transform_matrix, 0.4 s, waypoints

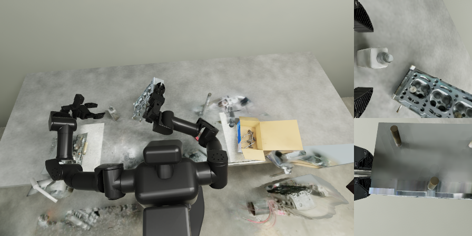R 574 6 353, 96 -21 -17, 27 82 51, 8. L 539 432 187, 47 -57 -67, -77 -64 0, 86. Camera -176 -46 1277, 48 -3 -88, -9 -100 -2
right matrix: -0.036 0.270 0.962 0.574 0.536 0.818 -0.209 0.006 -0.843 0.509 -0.174 0.353; gripper: 0.008
left matrix: 0.424 -0.772 0.473 0.539 -0.519 -0.635 -0.572 0.432 0.743 -0.003 -0.670 0.187; gripper: 0.086

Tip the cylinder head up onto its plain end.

right matrix: -0.024 0.244 0.969 0.573 0.515 0.834 -0.197 0.024 -0.857 0.495 -0.146 0.369; gripper: 0.000
left matrix: 0.425 -0.772 0.473 0.539 -0.519 -0.636 -0.572 0.432 0.742 -0.002 -0.670 0.187; gripper: 0.087
